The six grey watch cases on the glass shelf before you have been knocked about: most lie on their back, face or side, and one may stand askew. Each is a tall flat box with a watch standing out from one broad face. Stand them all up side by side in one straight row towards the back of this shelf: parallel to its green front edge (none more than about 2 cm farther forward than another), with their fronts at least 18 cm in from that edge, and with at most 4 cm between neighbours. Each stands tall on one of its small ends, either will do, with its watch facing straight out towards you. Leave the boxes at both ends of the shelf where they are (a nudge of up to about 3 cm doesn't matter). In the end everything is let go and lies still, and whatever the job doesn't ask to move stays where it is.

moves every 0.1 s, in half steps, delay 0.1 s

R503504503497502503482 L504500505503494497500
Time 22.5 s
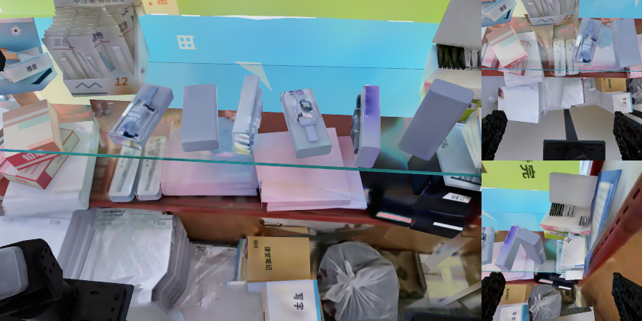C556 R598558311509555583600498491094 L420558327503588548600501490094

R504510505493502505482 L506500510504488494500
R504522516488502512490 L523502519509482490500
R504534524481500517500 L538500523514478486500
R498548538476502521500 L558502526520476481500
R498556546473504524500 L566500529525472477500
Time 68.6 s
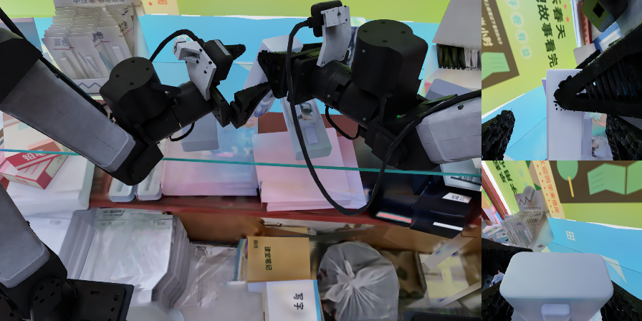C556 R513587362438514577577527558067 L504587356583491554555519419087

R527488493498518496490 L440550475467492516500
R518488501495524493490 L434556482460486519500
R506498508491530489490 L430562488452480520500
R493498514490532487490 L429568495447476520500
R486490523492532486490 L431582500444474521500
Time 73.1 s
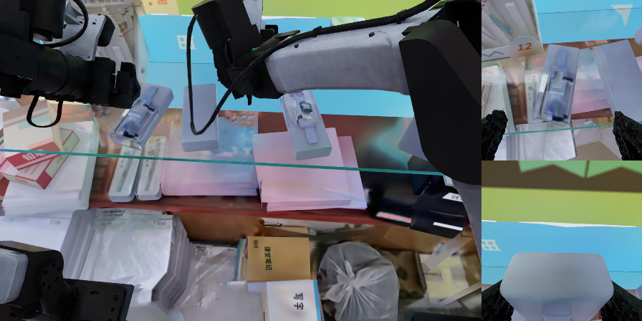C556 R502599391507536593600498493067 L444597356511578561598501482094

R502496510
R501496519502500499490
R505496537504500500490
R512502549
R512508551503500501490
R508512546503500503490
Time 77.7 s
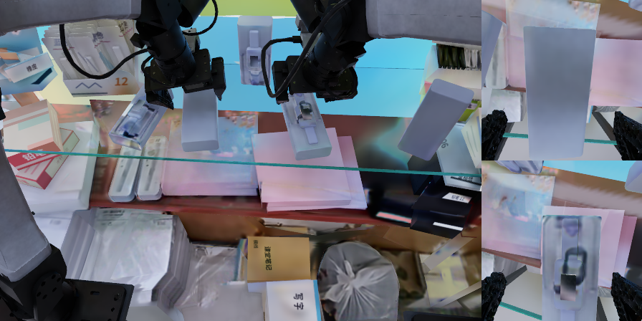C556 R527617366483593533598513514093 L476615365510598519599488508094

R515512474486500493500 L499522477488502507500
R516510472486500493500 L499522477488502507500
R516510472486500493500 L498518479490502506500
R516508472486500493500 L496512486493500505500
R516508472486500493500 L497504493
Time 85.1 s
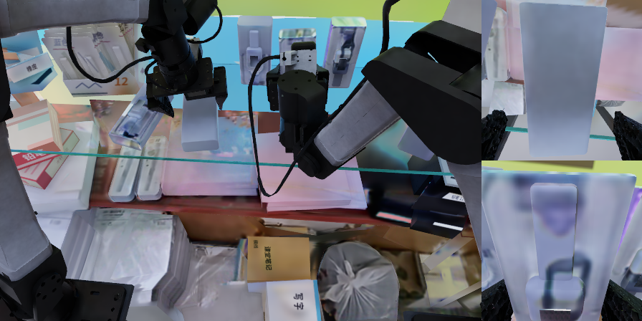C556 R526614387509509599599492491067 L476618362507599514599492508094

R501456517521500515490
R500456515521500513490
R500456511519500514490
R500456504518500512490
R500454504518498512490
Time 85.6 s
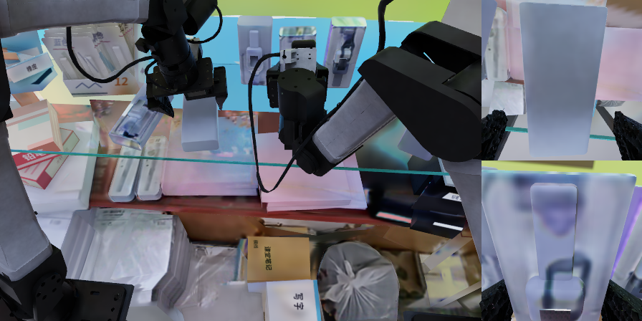C556 R527614389510508599599493491067 L476618362507599514599492508094

R500456504518498512490
R500456504518498512490
R499456503518500512490
R499460503516500513490
R498466501513500510490
R498474501510500509490
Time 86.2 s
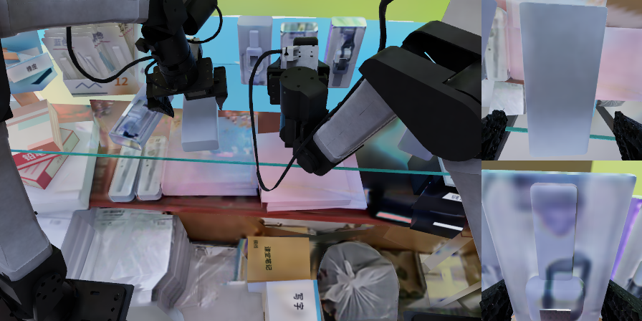C556 R527612390509504599599496491067 L476618362507599514599492508094

R500480500507500506490
R500486500506500504490
R500492500
R500496500
hold
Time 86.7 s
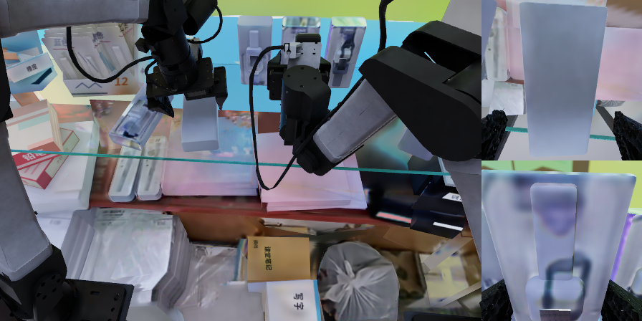C556 R527609390509500600600499491067 L476618362507599514599492508094

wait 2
R498508510495498498490 L498506494496502502500
R495514519492496497490 L498512490491504504500
R499520535492496497490 L501528487486504508500
R504530546492496497490 L502542484479504511500
R507546543490498496490 L502544490479504511500
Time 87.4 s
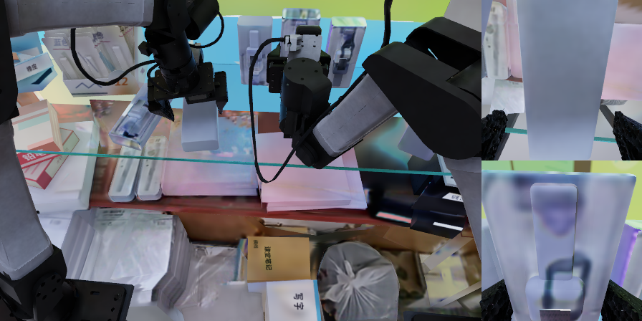C556 R526606393509497600600501491067 L476622361505599509600494508094

R506560536489498494490 L504536500482504509500
R500562522486498493490 L505518507490502506500
R496556510487498495490 L506506508493502503500
R495544504489498494490 L505494507496502502488
R496536502490498496490 L504488505498502501488
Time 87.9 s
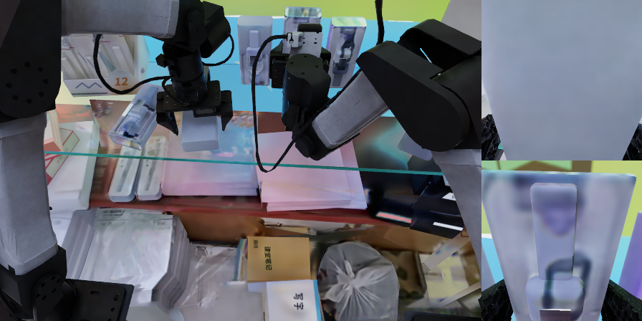C556 R528610399509498600600501491067 L476631360499600500600501507091

R496534502490498496490 L501486502498502501494
R498534501490498496490 L501486502
R498532501490498496490 L501486502
R498534501490498496490 L502486504
R498530501492498497490 L501488502
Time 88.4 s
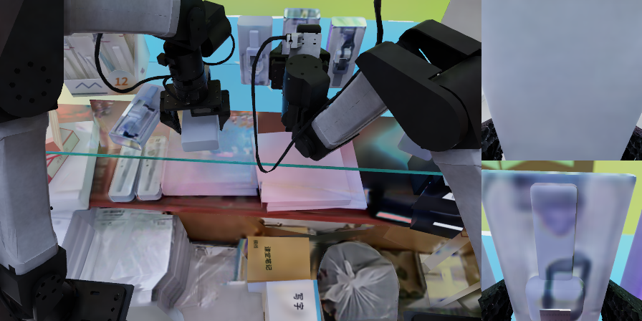C556 R528611399509499600600500491067 L476630361499600499600501507083

R500524500495500498490 L500494500
R500512500497500499514 L498500496498502501467
R500500500501500502512 L499500498498502501467
R500496500501500502510 L500500500500502500482
L500502500500500500482
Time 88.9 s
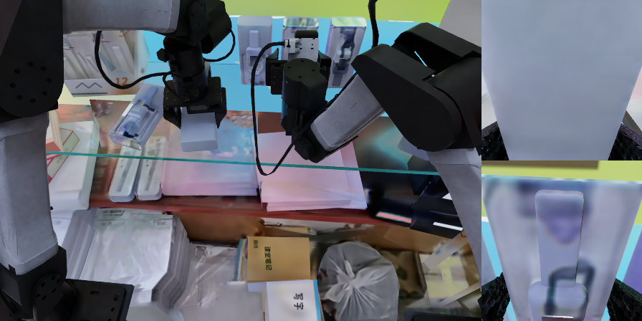C556 R527614399508502600600498492079 L476629361499600499600501507069

L500502500500500500482
hold
L494488490494500502490
L487476479492500506490
R502494490501502502500 L502458490499504498490
R503488481 L520442507511510489490
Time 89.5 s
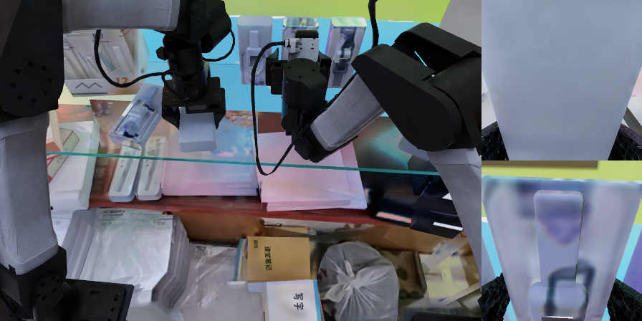C556 R527614399508502600600499492079 L476628360498600497600502506069

R503482460503504501500 L537442495516524481490
R502476441 L547440478517534473490
R491458430503496501505 L555438475519542468490
R473432429505484502505 L557444481520546466490
R475414430503472501513 L559452495521546463490
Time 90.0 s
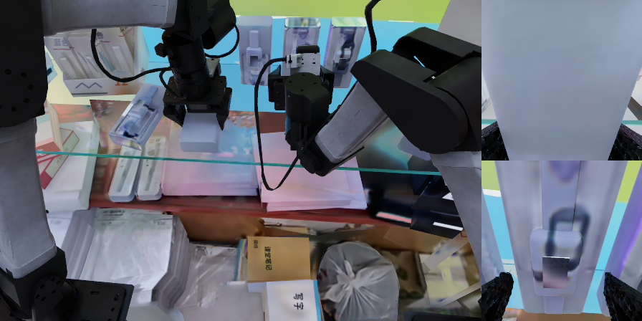C556 R529620393507508599600494493080 L480623356503600498600497492069

R483414433499462498511 L559458502523546462490
R495418431493454494506 L560456503523546460490
R501426428488448488500 L562452504524548460490
R511436426485446485500 L564448508525548457490
R514446425484444483500 L565446506527548456490
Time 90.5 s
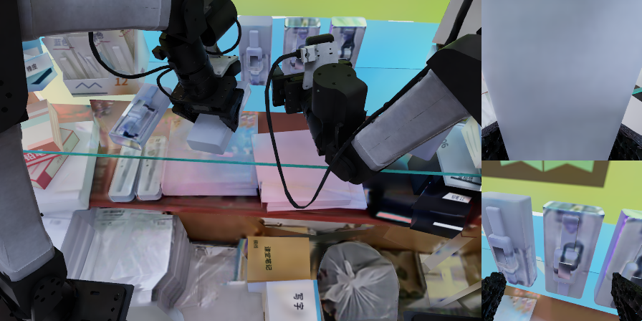C556 R528605379484512598598494517093 L488620353519598500591482463069

R510456420484442483500 L564444504527548454490
R508466414482440482500 L564442504528550454490
R508472410482438483500 L564440502528548454490
R510474405482438483500 L564438502528548454490
R500492422486450486500 L551444503524536460490
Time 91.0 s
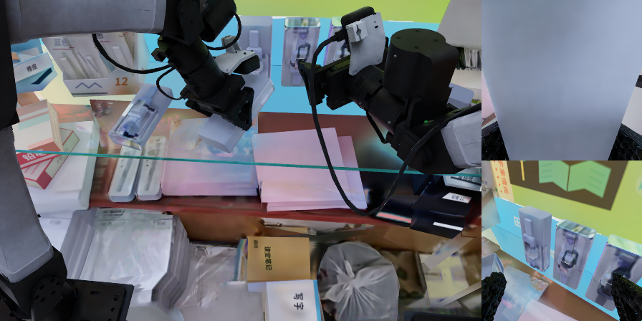C556 R534592367457519588589492546093 L495617352537593499573470439069

R501498418486450488500 L550442501524536460490
R505500412486448488500 L549440499526536459490
R509498423489458489500 L544442501523530462490
R511482417495456493500 L545438499526532459490
R510482409496450495500 L547436498527534456490
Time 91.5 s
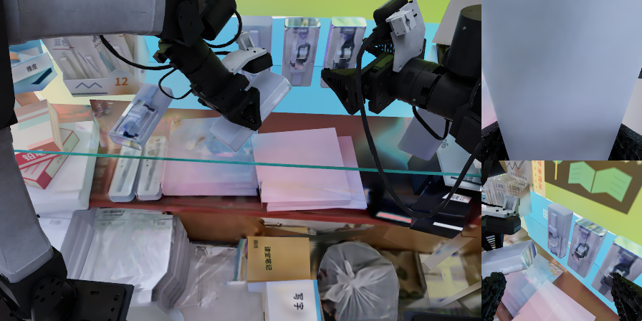C556 R539586358439526575576492564093 L500615351548588496557466425069

R508486421496456495500 L542440498525530461490
R515478416499454498500 L544438497526532459490
R512474408500448500500 L545436494527534456490
R508470421503454501500 L541440494524530460490
R512466415506454504500 L542436491525532457490
